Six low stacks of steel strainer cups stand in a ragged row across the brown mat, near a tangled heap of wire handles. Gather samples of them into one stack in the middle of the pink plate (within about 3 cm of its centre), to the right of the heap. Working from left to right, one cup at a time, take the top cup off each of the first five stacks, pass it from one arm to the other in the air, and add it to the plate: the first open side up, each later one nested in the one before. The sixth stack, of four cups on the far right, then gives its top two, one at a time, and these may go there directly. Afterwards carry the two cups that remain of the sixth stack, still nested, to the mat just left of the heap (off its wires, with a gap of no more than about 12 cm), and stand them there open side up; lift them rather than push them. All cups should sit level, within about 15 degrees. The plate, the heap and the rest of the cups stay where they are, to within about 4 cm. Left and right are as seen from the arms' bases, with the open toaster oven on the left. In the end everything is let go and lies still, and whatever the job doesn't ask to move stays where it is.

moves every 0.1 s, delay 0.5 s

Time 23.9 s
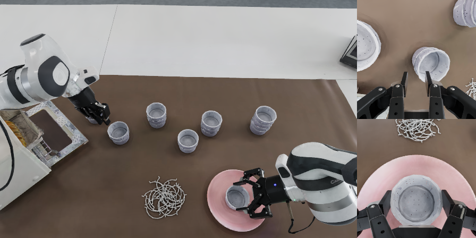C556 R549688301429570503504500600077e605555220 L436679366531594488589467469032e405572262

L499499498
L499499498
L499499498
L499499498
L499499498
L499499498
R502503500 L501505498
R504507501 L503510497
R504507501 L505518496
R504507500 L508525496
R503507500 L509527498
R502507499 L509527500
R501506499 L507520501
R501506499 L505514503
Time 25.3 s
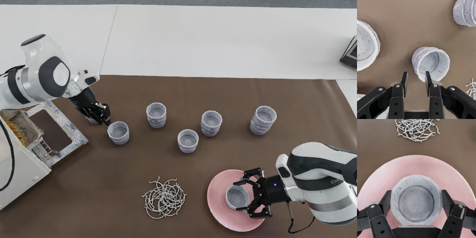C556 R549688301429570503504500600077e605555220 L436679366531594488589467469032e405572262

R501505499 L504508503
R501504500 L503506503
R501502501500499500514 L503505503501499498468
R500500502500500501512 L503505503501499498468
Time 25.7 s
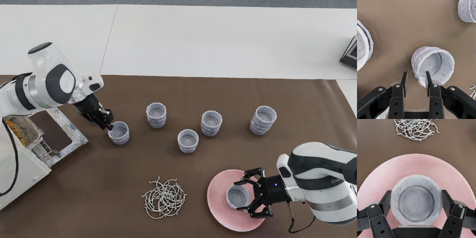C556 R549688301429570503504500600077e605555221 L438685364530595487589468469032e406573263

R500499502500500501512 L504505502501499498469
R500499502500500501508 L504504502500499498485
R500499502 L504504501500499498495
R500499502 L503504501500499498495
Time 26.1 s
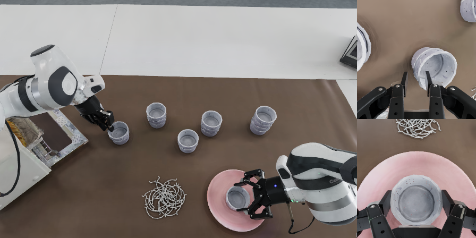C556 R550690301429570503504500600077e605555222 L438687364530595487589468469032e406573263

L503504501500499498495
L502504500
L502504500
L502504500
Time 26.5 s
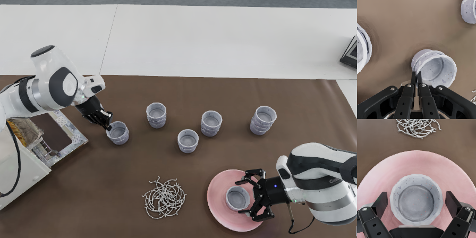C556 R550690301429570503504500600089e605555222 L438687365530595488589468469005e406573264

L502504500
R501490499 L502497500
R503481499 L502491499
R503467500 L501486499
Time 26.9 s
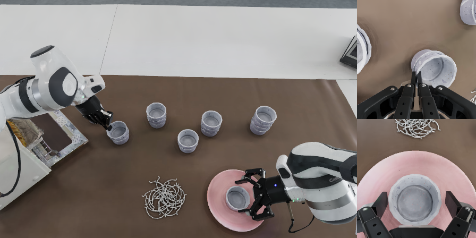C556 R550690301429570503504500600088e605555223 L439687365531595489589467469005e406573264

R504454500 L501481499
R505448498 L501478499
R493441503500500498500 L502465499500498499495
R482438506 L502453497499495500495
